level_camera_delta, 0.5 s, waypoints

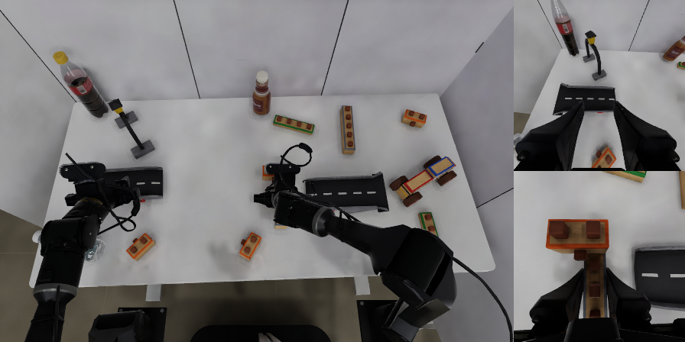R 63 819 320, -2 87 49, 100 2 0, 31. L -325 669 290, -8 68 73, 99 0 10, 47. Camera 852, 0 90 43, 100 0 0

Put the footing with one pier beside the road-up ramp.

R503504502500500498488 L500500500500500500501
